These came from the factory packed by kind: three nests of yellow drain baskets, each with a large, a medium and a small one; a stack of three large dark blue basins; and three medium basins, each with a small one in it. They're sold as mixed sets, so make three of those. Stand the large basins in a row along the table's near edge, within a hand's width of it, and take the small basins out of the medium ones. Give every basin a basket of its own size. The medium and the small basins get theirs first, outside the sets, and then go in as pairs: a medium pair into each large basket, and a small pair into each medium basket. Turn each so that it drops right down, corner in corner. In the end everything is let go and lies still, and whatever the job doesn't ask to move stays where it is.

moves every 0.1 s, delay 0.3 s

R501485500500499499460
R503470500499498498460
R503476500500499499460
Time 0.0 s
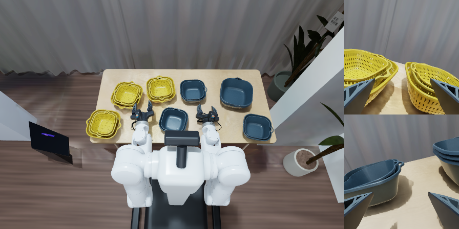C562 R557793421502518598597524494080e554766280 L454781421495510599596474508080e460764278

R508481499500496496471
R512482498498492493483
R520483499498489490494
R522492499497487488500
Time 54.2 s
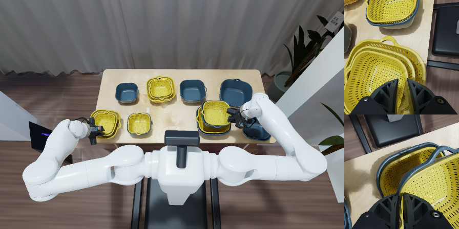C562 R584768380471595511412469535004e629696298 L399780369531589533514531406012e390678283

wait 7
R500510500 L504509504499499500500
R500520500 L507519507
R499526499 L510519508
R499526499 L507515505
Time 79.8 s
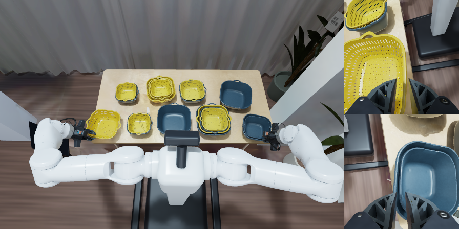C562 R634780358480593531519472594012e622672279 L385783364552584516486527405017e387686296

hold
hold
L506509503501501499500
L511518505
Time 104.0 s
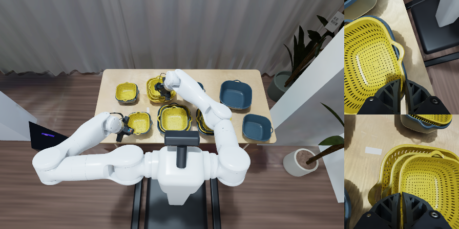C562 R484782438464591519488475596002e557723364 L437786371527595517469526409005e386691298

R527487500501502500498 L528478506
R528491500501502501498 L532486508
R529497498500502501498 L535493506502502500495
R529499498500502500498 L536496506502503500495
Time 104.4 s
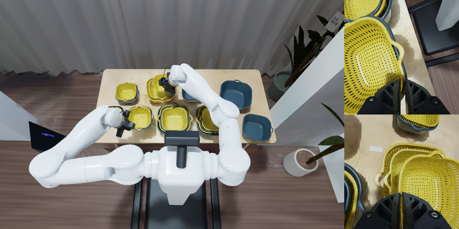C562 R492771438464591520490474596002e566719365 L442771372526595518470526408005e386690295

R529500498500502500498 L536498505502503500495
R529500498500502501498 L535499506
R529500497500502501498e526496493 L536499506
R529499498500502500498e526494493 L536499506
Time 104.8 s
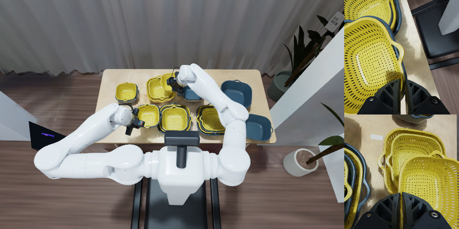C562 R504769437465591522493473596002e576720362 L455769374526595519469527409005e386694304

R531499500501502499498 L536498506502503499496
R529499499500502500498 L536499505502503499496
R529501498500502500498 L536499504e513526533
R527501498500502500498 L534499504e515526532
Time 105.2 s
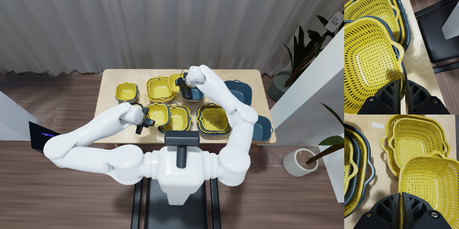C562 R516769436465591524496473596002e586719359 L468769375526594520468528410005e388701316

R517501498 L524500502
R513505499500501501498 L519500502
R513509498 L518500504
R515510499500502500498 L519499504
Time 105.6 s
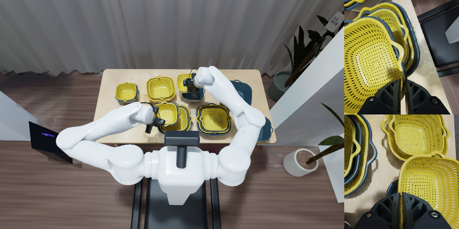C562 R528770435466591525499473596002e593719355 L480769376527594521467529410005e393709328

R511507499e509498495 L515499504
R509505499e508497496 L512499503501501500496
R509504499 L510499503
R506504499 L509499503
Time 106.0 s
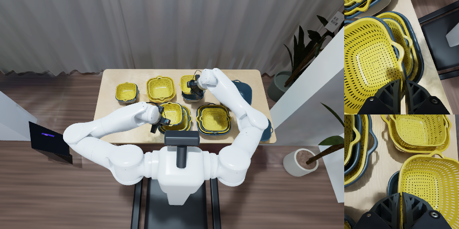C562 R533773435466590526500473596002e597720352 L487769377527594520467529410005e397713334

R506505499 L508499503
R506504499 L508499503
R506504500 L508499503
R504502500 L505499502
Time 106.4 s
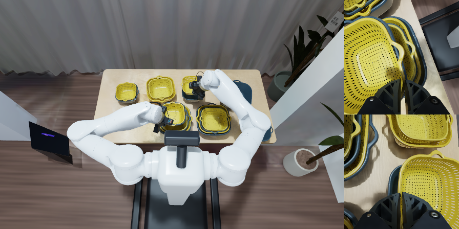C562 R536775434466590526500472596002e599720351 L491769377527594520466529411005e400714338

R502501500 L502499502
L501499502
L501499502
L501499502
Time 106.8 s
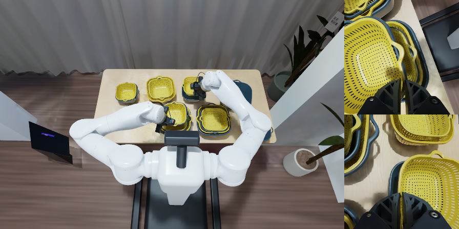C562 R537776434466591526500473596002e599720350 L493769377527594520466529411005e401715340

L500498502
L500499502
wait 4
L501512500501501500496
L501524500501502501496
L500533496
L500533497499502501496
R500511500500501500498 L500528496
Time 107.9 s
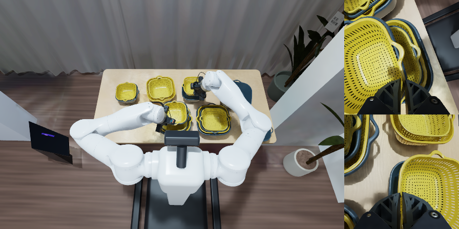C562 R538776434466590526500473596002e599720350 L493772379527594523465531412005e402716340

R499522501 L500522496
R498528500 L500515497
R498528500500501499498 L500511497
R499524499 L500506498499500500514
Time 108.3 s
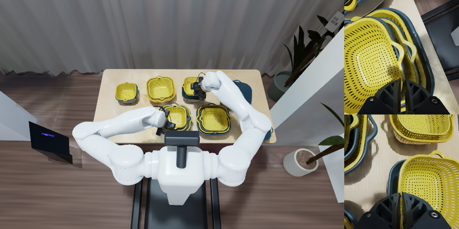C562 R538778435466590527501472596002e599721350 L493783378526594522463531413005e402720339

R499521497 L500503498499500500507
R499514499 L494491496
R499510499 L489479494e491493490
R499505499500499500514 L478479501500498500500e486490482
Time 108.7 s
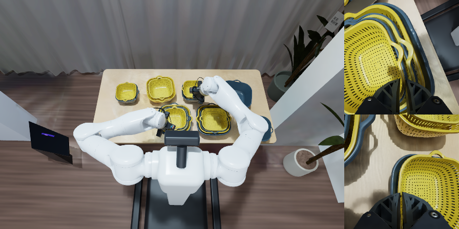C562 R537789435467590527502472596002e597725349 L493786378526594522463531412014e402720337

R499503499500499500510 L470486506500496500500
R503492497500500500506 L464494507499495500500
R508483494 L464497508499495500500
R513478493500501499506 L463499509499494500500
